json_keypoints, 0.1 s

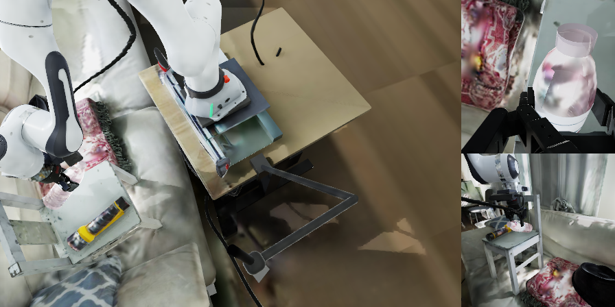R 527 32 362, -10 -10 -99, -23 97 -7, 59. Camera 243 591 1358, -20 -34 -92, -86 51 0
{"arm": {"points": [538.5, 44.0, 480.5, 535.7, -6.0, 364.6, 517.9, 70.3, 358.7]}}

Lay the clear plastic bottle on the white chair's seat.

{"arm": {"points": [535.0, 60.3, 457.0, 522.5, 29.1, 340.2, 514.4, 66.4, 337.4]}}
